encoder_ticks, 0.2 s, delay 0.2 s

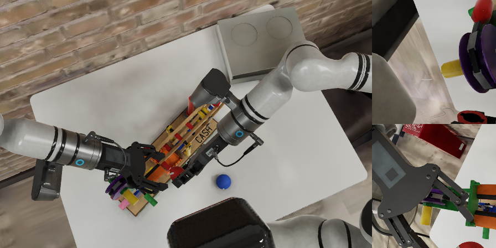R joints 42 68 -121 -109 -63 -60 -165, 210 -7 257, -18 73 -66, 45 -53 -72, 40. L joints -56 -71 122 76 48 87 -300, 233 37 286, -41 -67 -63, 91 -26 -31, 61. Camera 116 27 990, 25 -11 -96, -39 -92 0
2522,2817,675,813,1334,1363,170,40,1407,1241,3431,2917,2589,3038,-1362,61

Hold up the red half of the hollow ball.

2444,2853,670,878,1416,1351,370,0,1408,1241,3429,2915,2584,3039,-1360,62
